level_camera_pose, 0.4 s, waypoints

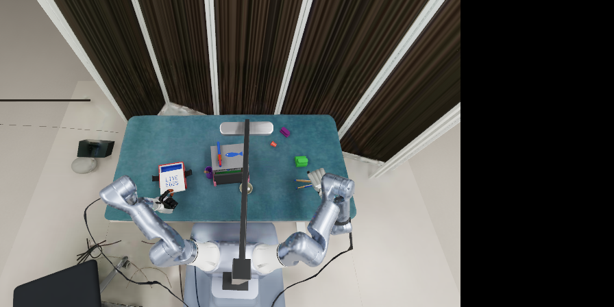R 433 1178 468, -3 100 8, -33 -8 94, 100, tips -29 70 129, -37 157 133, -34 78 77, -48 82 65, -65 81 58. L -304 1244 454, 34 15 93, 3 98 -17, 8, tips -6 103 107, 12 109 142, 13 81 72, 32 79 72, 49 80 66. Camera 1347, 0 88 48, 100 0 0
R608795367497600508467492594100t500500500i500500500m500500500r500500500l500500500 L424811364534515593503598483008t500500500i500500500m500500500r500500500l500500500

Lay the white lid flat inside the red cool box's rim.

R608795367497600508466492594104t500501500i500499500 L422809369536517592505598480000
